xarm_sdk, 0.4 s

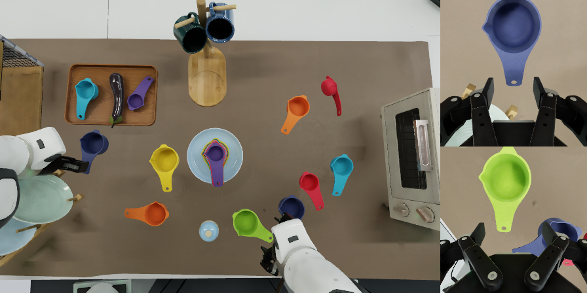R 283 -152 83, 6 10 -99, 89 -46 1, 88. L 489 420 90, -1 0 -100, -27 -96 0, 55. Camera 461 -5 753, 11 0 -99, 0 -100 0
right.set_servo_cartesian([282.8, -152.4, 82.6, 179.4, -6.7, 62.6])
right.set_gripper_position(850)
left.set_servo_cartesian([489.3, 419.8, 89.9, 179.8, 0.4, -15.7])
left.set_gripper_position(529)

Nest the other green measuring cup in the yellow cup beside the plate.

right.set_servo_cartesian([277.2, -148.2, 86.6, 180.0, -9.0, 65.3])
left.set_servo_cartesian([489.3, 420.0, 90.0, 179.8, 0.4, -15.7])
left.set_gripper_position(524)
